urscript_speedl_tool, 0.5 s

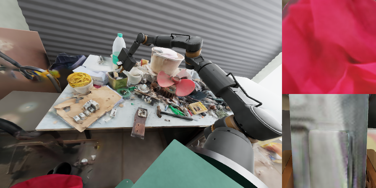R -93 362 694, -41 91 9, -60 -34 72, 27. L -532 855 -80, -39 81 43, 72 -3 69, 72. Base. Head -42 45. Camera 511, 13 63 77, 98 -21 0

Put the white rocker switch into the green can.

speedl(in_tool([-0.013, 0.011, 0.043, -0.01, 0.00, 0.00]), a=5) # right
rq_move(177) # right
speedl(in_tool([0.000, 0.000, 0.000, 0.00, 0.00, 0.00]), a=5) # left
rq_move(0) # left
set_base([0.000, 0.000, 0.000])
set_head([0.00, 0.00])
